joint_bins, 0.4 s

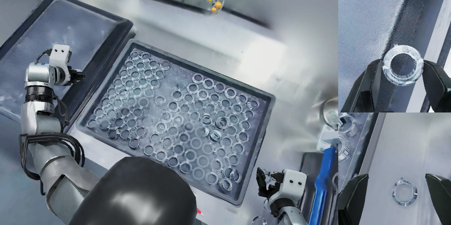R joints -6 -44 -20 -24 40 61 22, 279 -240 70, 70 26 -67, 28 -96 -8, 61. L joints -36 73 8 45 -36 64 -28, 255 456 58, 47 15 -87, 37 -93 4, 43. Camera 102 -3 710, 28 16 -94, 50 -87 0

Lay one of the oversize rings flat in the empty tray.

129 130 131 126 124 127 123 192 120 126 124 132 131 132 133 77
